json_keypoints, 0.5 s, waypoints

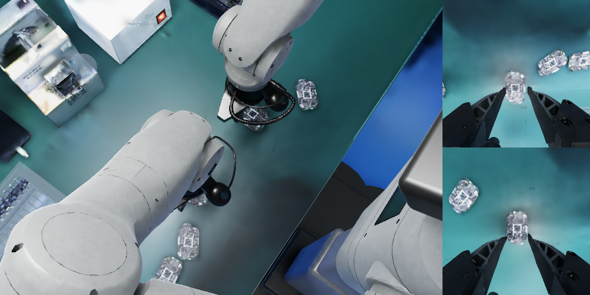R 322 -112 29, 0 0 -100, 5 100 0, 47. L 310 79 36, 0 0 -100, 0 100 0, 47. Camera 161 199 947, 16 -23 -96, -82 -58 0
{"right": {"points": [322.5, -111.1, 149.2, 320.4, -145.1, 29.3, 323.8, -77.9, 29.1]}, "left": {"points": [310.7, 78.9, 156.1, 310.3, 112.4, 36.1, 310.3, 45.2, 36.2]}}

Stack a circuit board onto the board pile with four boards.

{"right": {"points": [315.2, -121.1, 166.4, 311.7, -154.6, 46.4, 319.0, -87.7, 46.4]}, "left": {"points": [308.0, 87.2, 173.3, 310.9, 121.9, 53.5, 303.9, 54.4, 53.1]}}
